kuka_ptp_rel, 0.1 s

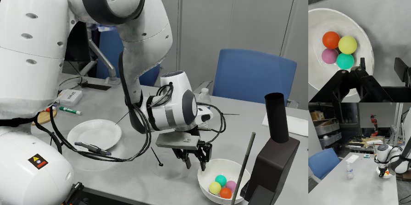R joints -2 26 -13 -135 -38 163 19, 492 -155 85, 3 -29 -96, -6 96 -29, 51. Camera -172 -401 780, 72 45 -53, 53 -85 0

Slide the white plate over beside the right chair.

PTP_REL {A1 1.60, A2 -1.05, A3 1.41, A4 -0.19, A5 2.17, A6 -1.41, A7 3.01}
GRIP(88.6)
